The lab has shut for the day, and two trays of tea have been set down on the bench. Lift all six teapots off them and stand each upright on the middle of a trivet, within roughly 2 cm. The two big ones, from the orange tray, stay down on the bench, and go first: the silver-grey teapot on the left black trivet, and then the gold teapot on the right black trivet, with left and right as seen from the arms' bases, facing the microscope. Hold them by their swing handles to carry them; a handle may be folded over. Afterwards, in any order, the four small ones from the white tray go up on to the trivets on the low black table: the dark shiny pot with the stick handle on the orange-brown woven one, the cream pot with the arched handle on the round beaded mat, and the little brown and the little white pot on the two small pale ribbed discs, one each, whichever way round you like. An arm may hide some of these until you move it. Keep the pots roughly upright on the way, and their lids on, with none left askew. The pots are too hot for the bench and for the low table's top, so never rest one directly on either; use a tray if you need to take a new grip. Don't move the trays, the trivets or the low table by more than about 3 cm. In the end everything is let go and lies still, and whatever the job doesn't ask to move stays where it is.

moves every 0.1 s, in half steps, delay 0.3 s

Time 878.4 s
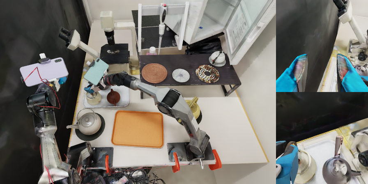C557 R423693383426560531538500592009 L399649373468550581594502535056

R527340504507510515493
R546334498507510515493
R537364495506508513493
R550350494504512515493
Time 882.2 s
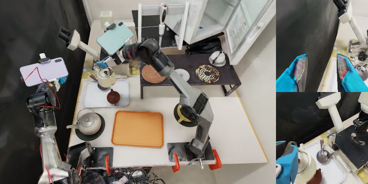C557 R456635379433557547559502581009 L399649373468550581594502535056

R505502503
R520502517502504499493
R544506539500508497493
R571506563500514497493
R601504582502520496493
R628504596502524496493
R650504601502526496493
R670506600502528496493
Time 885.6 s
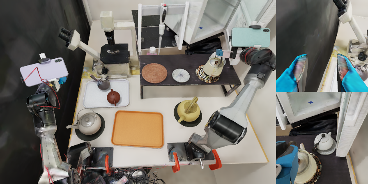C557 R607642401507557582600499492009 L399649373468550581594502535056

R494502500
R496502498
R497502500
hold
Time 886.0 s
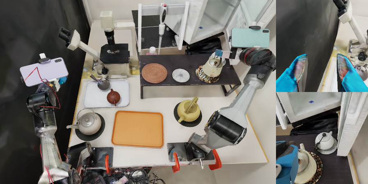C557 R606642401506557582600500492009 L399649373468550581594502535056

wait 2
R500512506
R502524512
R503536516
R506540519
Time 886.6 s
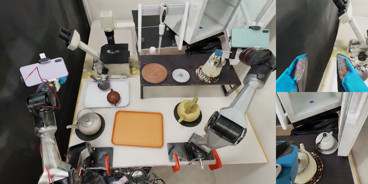C557 R605643401506557582600500493009 L399649373468550581594502535056

R507538515
R506532510
R505522506
R504512505
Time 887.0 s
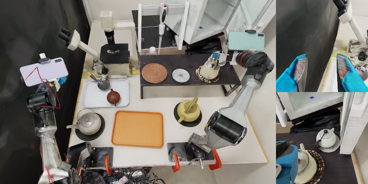C557 R605650403505558581600502493009 L399649373468550581594502535056

R503506503503500497540
R504506502502498499540
R502510499499498498538
R498530494493496501518
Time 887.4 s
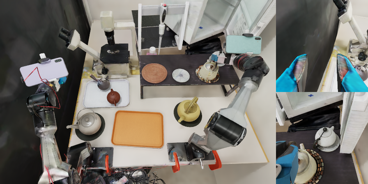C557 R605652403506556582600501492013 L399649373468550581594502535056

R498538491488498502505
R498540491488498502500
R498538491488498502500
R499534493490498501500
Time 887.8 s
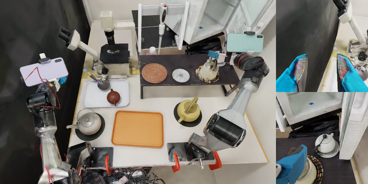C557 R605648405507552585600500492056 L399649373468550581594502535056

R496508485493496501500
R492484481494496500500
R477456482496492493500
R470436489501490486500
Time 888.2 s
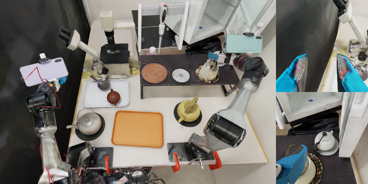C557 R605651404506554584600500493056 L399649373468550581594502535056

R450428500505486475540
R431426508507480468540
R418414512513478463540
R415402511517476462529
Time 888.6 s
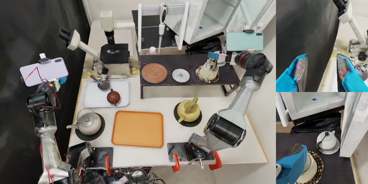C557 R603646402505556583600495497063 L399649373468550581594502535056

R416386508525478461516
R417372507529478463505
R419362500534480466500
R420358495535480467500
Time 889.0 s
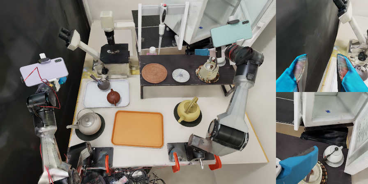C557 R588636404503553585596476512116 L399649373468550581594502535056

R422354485539482472500
R424350478542482475500
R437358472541486481500
R446366470540486485500
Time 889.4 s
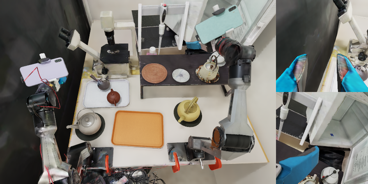C557 R571616404498538592586454521118 L399649373468550581594502535056

R471404478528492492500
R488436486517496496500
R498460494512500498500
R502470496508500501500
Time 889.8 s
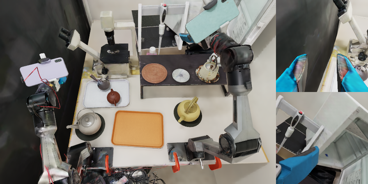C557 R561600401492523597579442520118 L399649373468550581594502535056

R502474496508500501500
R500474497508500501500
R500476497507500502500
R500480497
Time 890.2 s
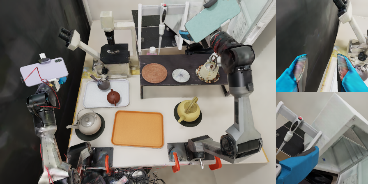C557 R561598400493521597579442519118 L399649373468550581594502535056

R502486496
R500492497
hold
hold
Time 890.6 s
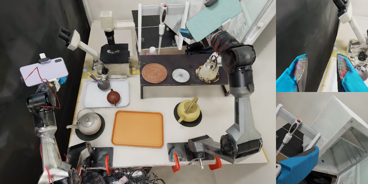C557 R561595400492519598579442517118 L399649373468550581594502535056

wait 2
R494508505497498500500
R473528518493496504500
R442558536485492510500
R403598553476486518500
R370640566463482521500
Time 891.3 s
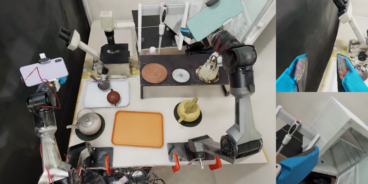C557 R561594400492518598580442517118 L399649373468550581594502535056

R337676564454480523500
R310702548448480523500
R292720524447480521500
R357658508462488514500
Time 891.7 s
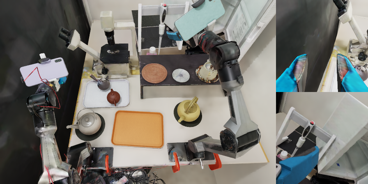C557 R542610408480530593583455532118 L399649373468550581594502535056

R353662488461490509500
R337678462458488509500
R310712433451488510500
R366670443461492504500
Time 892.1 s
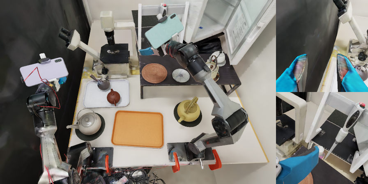C557 R514639410469550581583473548118 L399649373468550581594502535056

R380672426460494499500
R384670409463494497500
R379682388461494497500
R390688376461494494500
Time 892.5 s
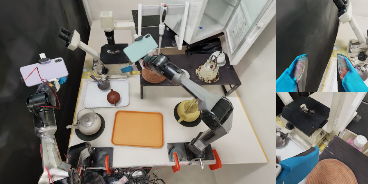C557 R489664400462563568581487557118 L399649373468550581594502535056

R420666384467496492500
R448628408475498492500
R474584438484500493500
R491550468490500495500
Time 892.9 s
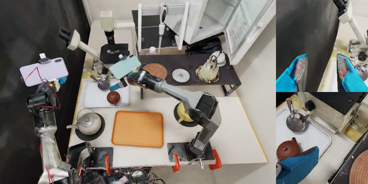C557 R471690383461575553578497562118 L399649373468550581594502535056

R504530486496502495500
R510522494496502495500
R512522495496502495500
R513522494496502495500
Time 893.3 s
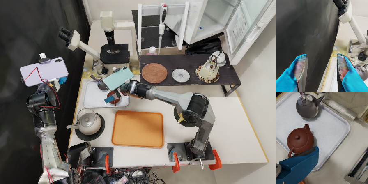C557 R464700374461579547577501563118 L399649373468550581594502535056

R512522492495502494500
R510520494496502495500
R509514498
R507510496
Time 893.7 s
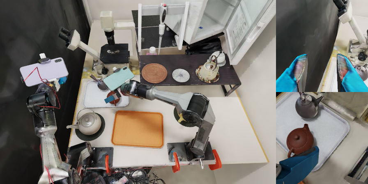C557 R465701374462579547578501563118 L399649373468550581594502535056

R506508498
R504506499
R504504499
hold
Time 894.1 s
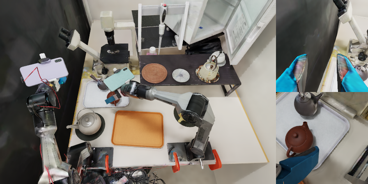C557 R465702373462580547578500563118 L399649373468550581594502535056

hold
hold
hold
R494512508
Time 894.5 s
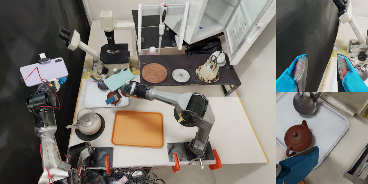C557 R466703373463581546578500562118 L399649373468550581594502535056

R486526517
R477542525
R466544534
R461536541504498505500
R460528542505498506500
R463520539506498508500
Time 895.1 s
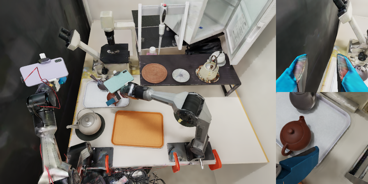C557 R465710374466583545578499562118 L399649373468550581594502535056

R466514534506498508500
R470506530505498506500
R472498526505498506500
R478490521505498506460
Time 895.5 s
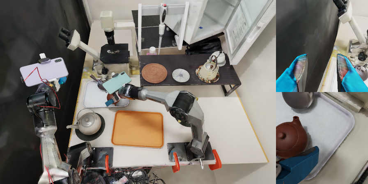C557 R462719378466583544578499562118 L399649373468550581594502535056

R482484515505498506460
R483480514505498506460
R485480513505498506460
R485480513505498506460
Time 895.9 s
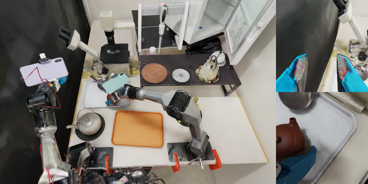C557 R460722380466583545579499562098 L399649373468550581594502535056

R485480513505498506460
R485470513505498506490
R486460512504498505490
R489434509
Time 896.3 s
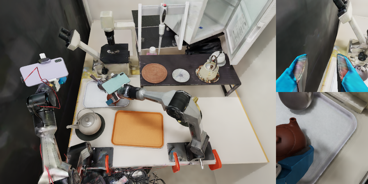C557 R460722380466583545578499562091 L399649373468550581594502535056

R492412506
R508386504501502504490
R518364503
R541354505501504504490
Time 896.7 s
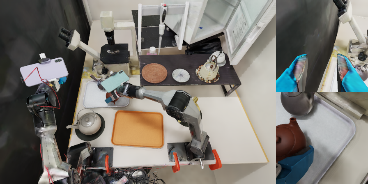C557 R459718382465582545578499563091 L399649373468550581594502535056

R558356506
R579368507501504502490
R589378506501506502490
R589392506
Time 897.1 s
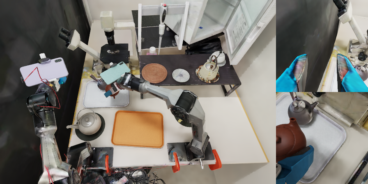C557 R463697384465582546579499561091 L399649373468550581594502535056

R586400506500504503490
R579414504500504503490
R572426502
R568438500501504504490
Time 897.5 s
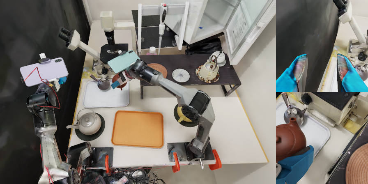C557 R476683386467582548581498559091 L399649373468550581594502535056

R565446500501506504490
R567454501501508504490
R571466500500508503490
R574476501498508501490
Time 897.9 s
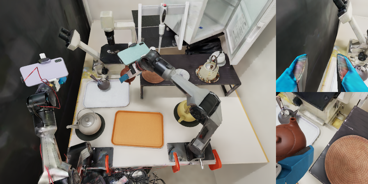C557 R488673388469582549583499556091 L399649373468550581594502535056

R574482501498510501490
R574484501500512503490
R574486501500512503490
R574486501501514502490
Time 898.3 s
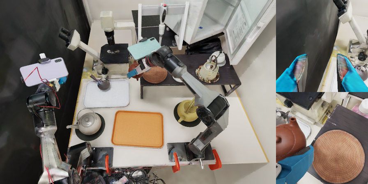C557 R500668391471581551586499550091 L399649373468550581594502535056

R572486502501514502490
R572490502500514503490
R575492505501514502490
R574494503501516502490
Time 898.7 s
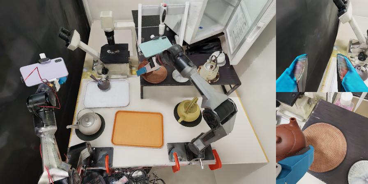C557 R513667393476581553590499543091 L399649373468550581594502535056

R571494503500516503490
R569492504501516504490
R570490506503516503490
R569492504503516503490
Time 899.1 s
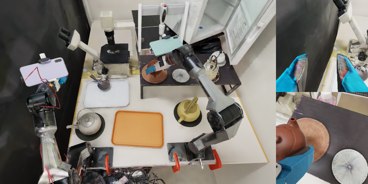C557 R526667394482582555594499533091 L399649373468550581594502535056

R566492507503516503490
R566492507503516503490
R567492509504516505490
R567492509504516505490
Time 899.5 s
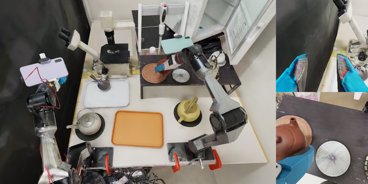C557 R539668396488582556597499523091 L399649373468550581594502535056

R560490509505514503490
R539488509505510503490
R531488508505508503490
R525488508505506503490
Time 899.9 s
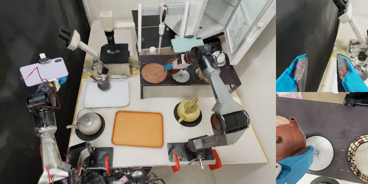C557 R552668397494582556599499512091 L399649373468550581594502535056

R524488506505506503490
R521488506505506503490
R510488505505504503490
R507488505505502503490
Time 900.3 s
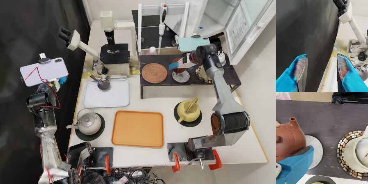C557 R560669399498582557600499505091 L399649373468550581594502535056

R504488505505502503490
R508488504505502503490
R510488505505502503490
R510488505505502503490
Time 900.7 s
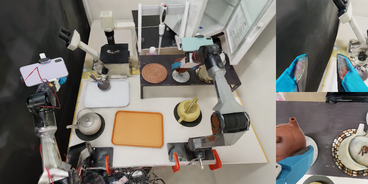C557 R563669399500582557600499502091 L399649373468550581594502535056

R501488504
R495488504
R491488502
R490488503
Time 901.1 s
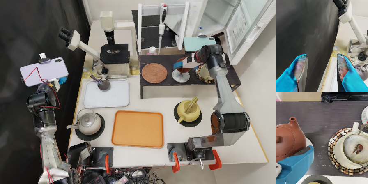C557 R566669399501582557600499500091 L399649373468550581594502535056

R490488503
R490488503
R491488502
R496492501
R497496500
hold
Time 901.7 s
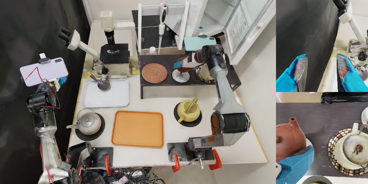C557 R565668400500581558600500500091 L399649373468550581594502535056

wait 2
R500514494 L506512508498500494500
R499526490 L510522515494500487500
R500542487 L517536523492500478500
R500550487 L523548533490502469500
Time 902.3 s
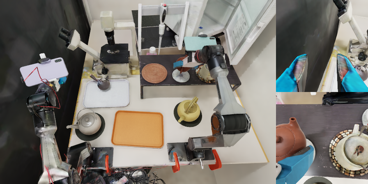C557 R565668400499581559600500501091 L399649373468550581594502535056

R501548492 L527556535489502465500
R500542497 L529556538487504463500
R500528500 L531556539487504463500
R500520503 L531556539487504463500
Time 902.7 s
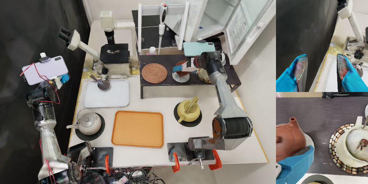C557 R565674397499581558600500501091 L401655376474556578593493536056

R501508504502500499522 L531560539485504463500
R501502504502500499522 L531554539487504463500
R500494494499500498518 L531554539487506463500
R501492483 L532556538489506465500
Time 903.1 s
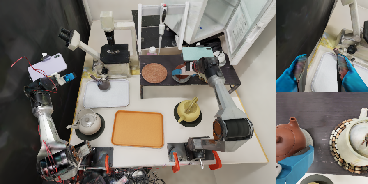C557 R565680397499581559600500501093 L405668384489568573590475536056

R503474466 L534554540489506465500
R504462449494502500500 L535552538489506465500
R503448442502502499500 L534548540490506467500
R503440442507502499500 L534546537491506468500
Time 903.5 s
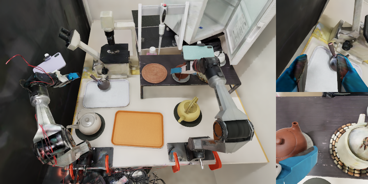C557 R565676398499579562600501501112 L408677389502573568585463537056

R504456455506500498500 L528532526495504475500
R505454459513500500500 L528530526496504477500
R505450462520500499500 L530534530495506475500
R504466468516500500500 L526526525496506480500
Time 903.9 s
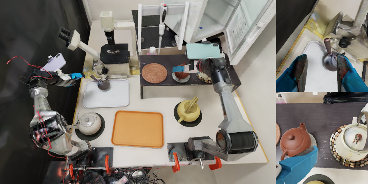C557 R565663391499574568600501501112 L412687396517575564578451538056

R503474476516500500500 L529532528496504477500
R504484481513500500500 L530530530496504477500
R503494485507500499500 L528524526498504479500
R502504490 L525522523497504481500
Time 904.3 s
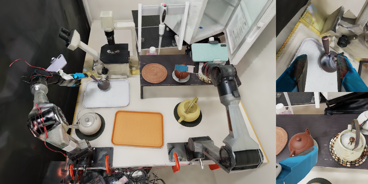C557 R565653386498564577600502501112 L414693400525575561573444539056

R500514494 L522516520499504483500
R502522496493502498500 L522514520498504486500
R502522496492502499500 L521512516498504486500
R503522497492502499500 L519504510498502488500
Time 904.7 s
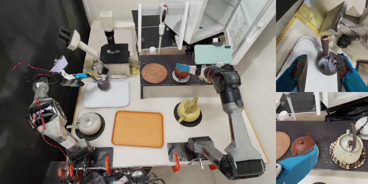C557 R565650385498559581600502501112 L416698404531574560569439539056

R505522496492500499500 L521502509499502490500
R505520496493500498500 L521502509499504490500
R502520496493500498500 L519504510499504490500
R499518496494500500500 L522504510499504490500
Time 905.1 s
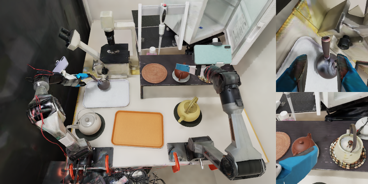C557 R565650385498559581600502501112 L417702406534573559566437540056

R500514497 L522502508499504490500
R500508500 L521496506501504492500
L519494504501504492500
L520492502500504494500
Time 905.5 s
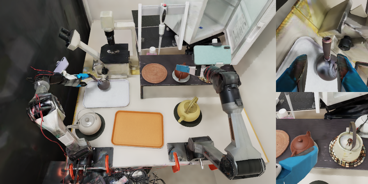C557 R565652384498561579600502501112 L418704407536573559564435541056

L518490500500502494500
L518490500500502494500
L518490500500504494500
L517492499
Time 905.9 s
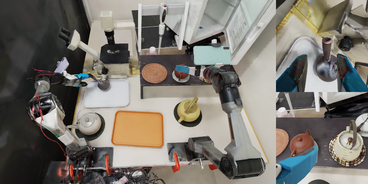C557 R565652384498561579600502501112 L418704408537572559564434541056

L512494498
L506496500
hold
hold
hold
